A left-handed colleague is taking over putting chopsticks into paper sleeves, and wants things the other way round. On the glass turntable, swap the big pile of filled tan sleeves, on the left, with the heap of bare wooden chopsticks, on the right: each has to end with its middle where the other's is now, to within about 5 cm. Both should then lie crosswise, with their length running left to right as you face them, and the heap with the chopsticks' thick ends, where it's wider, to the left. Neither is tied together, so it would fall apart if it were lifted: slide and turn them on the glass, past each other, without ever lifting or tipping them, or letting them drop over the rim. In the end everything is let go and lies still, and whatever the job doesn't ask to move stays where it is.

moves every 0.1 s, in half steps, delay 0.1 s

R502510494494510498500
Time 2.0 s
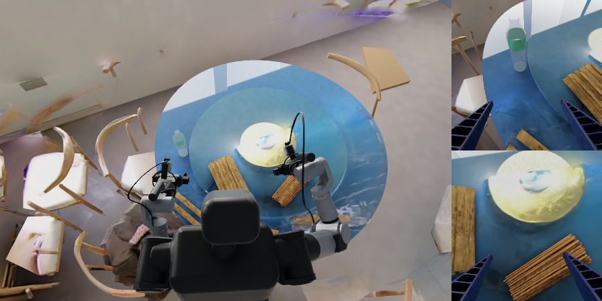C560 R562793398480582554595502532104e594762309 L429791390507556582600500492104e426788282

R504520486490518496500
R498514490494510498500
R498514490494512500500e514482502
R502520488490520498500e518476506
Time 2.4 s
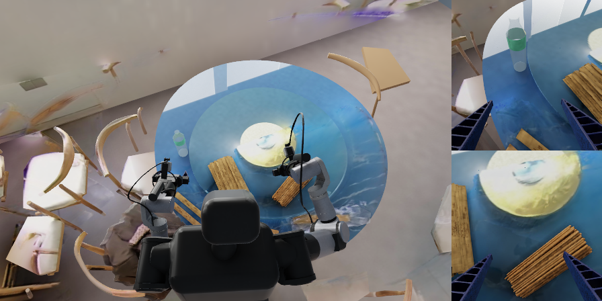C560 R563796396486585551597502522104e593762310 L429791390507556582600500492104e426788282

R502524484488518496500
R500514490492510498500
R502514490492512500500
R504520488490520500500e512478512
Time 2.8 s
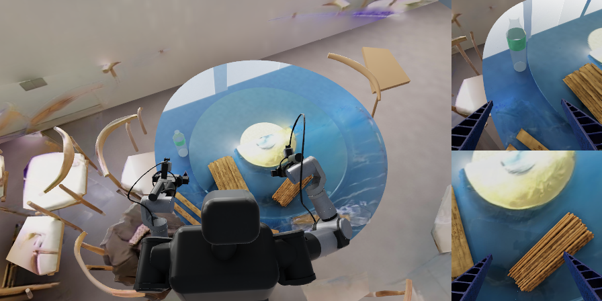C560 R564800393493588546599502511104e595759312 L429791390507556582600500492104e426788282

R502526484488520498500e514472514
R504516490492510498500
R502514490492512500500
R504518488488520500500
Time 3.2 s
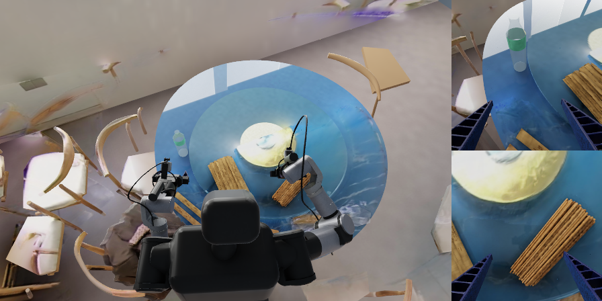C560 R564804390499591541600502498104e596756313 L429791390507556582600500492104e426788282

R502524484488522500500e506480516
R502516492494512500500e518468510
R506516490492510500500
R502520486488518502500
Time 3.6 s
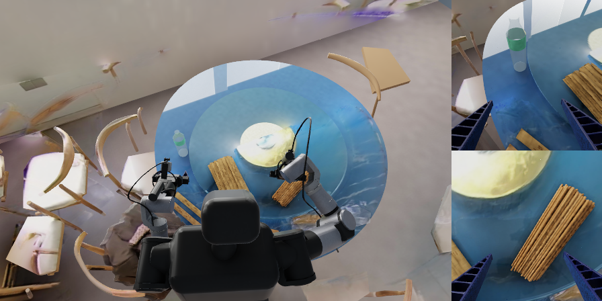C560 R565808388504594534599501486104e597753316 L429791390507556582600500492104e426788282

R502524484488522502500
R502514492492514502500e508478510
R502514490492512502500e514470510
R508518488490518502500
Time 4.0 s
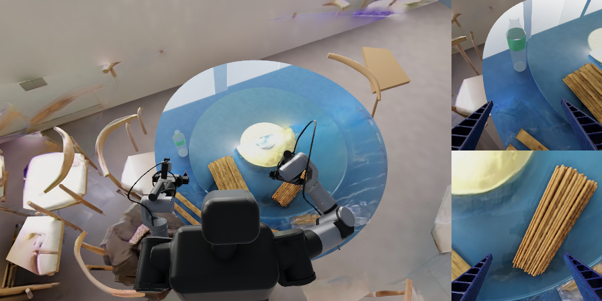C560 R566811385506596526596501473104e596752318 L429791390507556582600500492104e426788282

R502526484488522504500
R500516492492514502500
R500514492494512502500e506482508
R502516488492516504500e510478506
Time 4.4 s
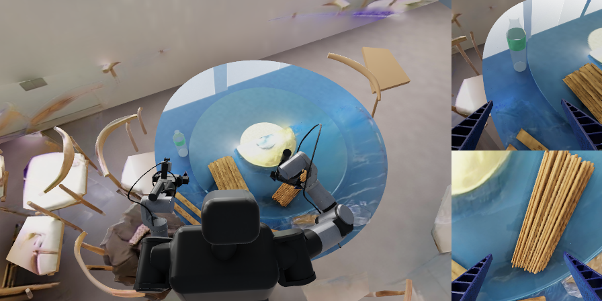C560 R566815383507598519592501462104e596752319 L429791390507556582600500492104e426788282

R508518486490516502500
R504516490492514504500
R500516490494514504500
R500514490494514504500e504488504
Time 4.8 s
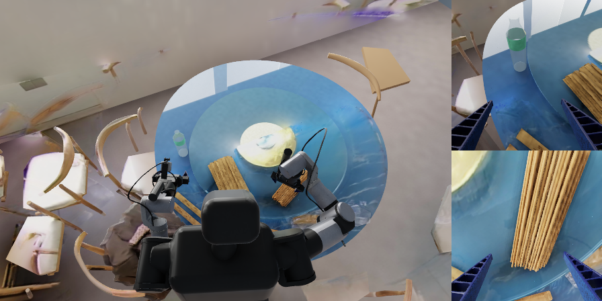C560 R567819380507599513588500452104e596750320 L429791390507556582600500492104e426788282

R500514490494512504500e506482506
R506510496494510502500
R502510494494510502500
R502510494496508502500
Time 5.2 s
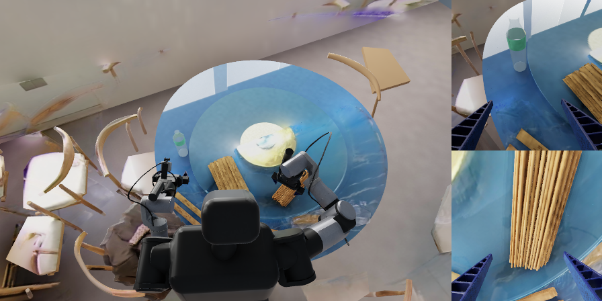C560 R568821379505600508583500445104e597748321 L429791390507556582600500492104e426788282

R500508494498506502500
R500508494498506504500e506488502
R498508496496508504500e506486504
R506506496496508502500
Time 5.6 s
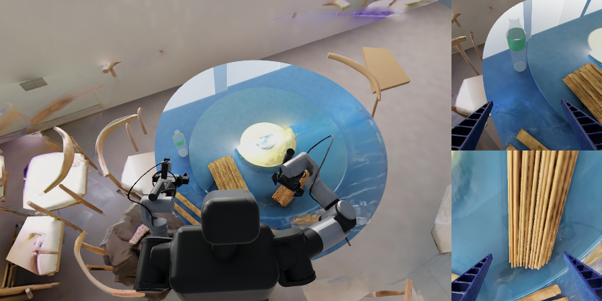C560 R568823377503600505580500441104e597748321 L429791390507556582600500492104e426788282

R500506496498506502500
R502508496498508502500
R502508496496508502500
R500508494496508504500
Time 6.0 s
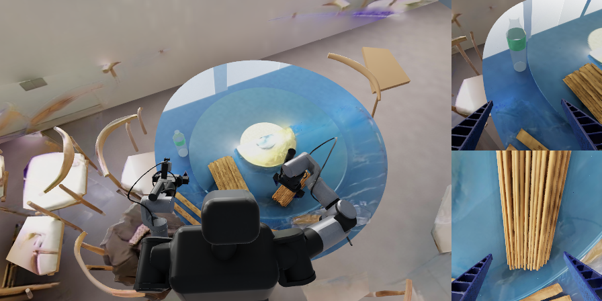C560 R568825376503600503577500437104e597747321 L429791390507556582600500492104e426788282

R498508494496508504500
R500508496498508502500
R498506496498506502500e504492502
R498504498e504490502
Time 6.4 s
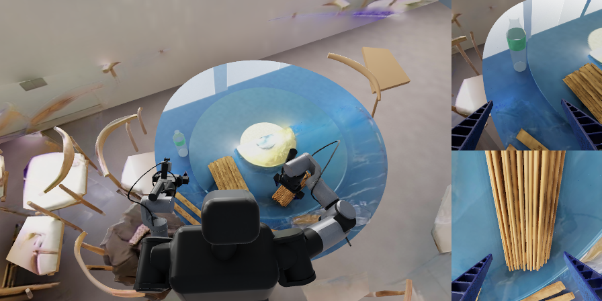C560 R568826375501600500574500433104e597748321 L429791390507556582600500492104e426788282

hold
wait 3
R500502500
R500506500
R500510498
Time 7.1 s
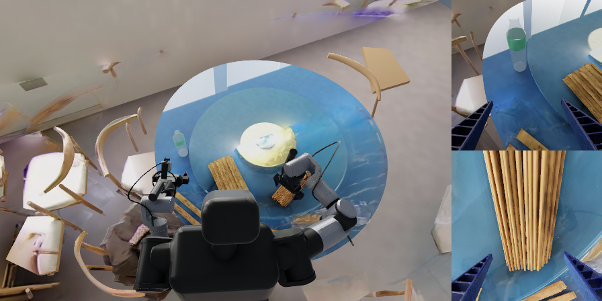C560 R568827375500600500573500432104e598747321 L429791390507556582600500492104e426788282

R498512498
R496510498
R498508498
R500510498
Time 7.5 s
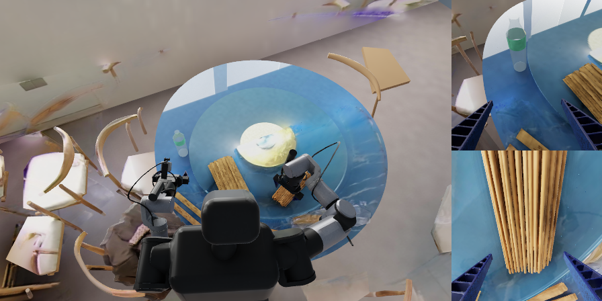C560 R568828375501600500573500432104e597747321 L429791390507556582600500492104e426788282

R500512498
R498512498
R498508498
R498510498
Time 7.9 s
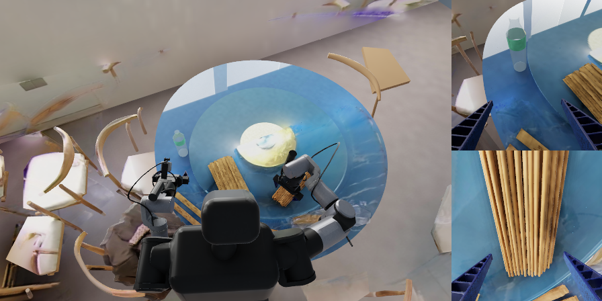C560 R568830375501600500573500432104e597748321 L429791390507556582600500492104e426788282

R498512498
R498512498
R500510498
R500508498
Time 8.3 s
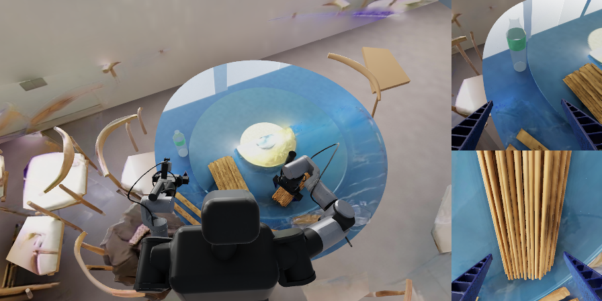C560 R568831375501600500573500432104e596749321 L429791390507556582600500492104e426788282

R500510498
R498512498
R498512498
R500512498
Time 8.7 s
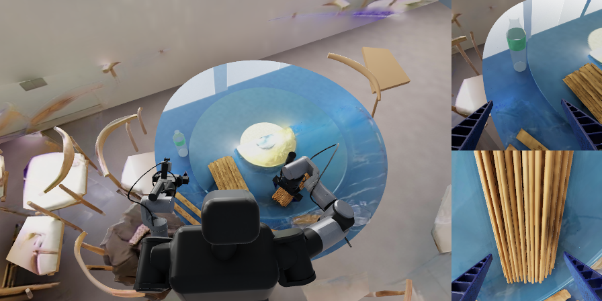C560 R568833375501600500573500432104e596749321 L429791390507556582600500492104e426788282

R500508498
R500508498
R498510500
R498510498
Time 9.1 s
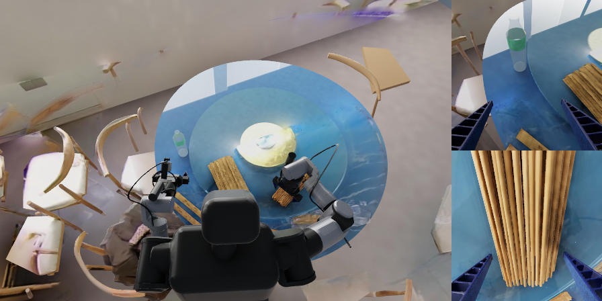C560 R568834375501600500573500432104e596750321 L429791390507556582600500492104e426788282

R498510498
R500510498
R500508498
R500508498
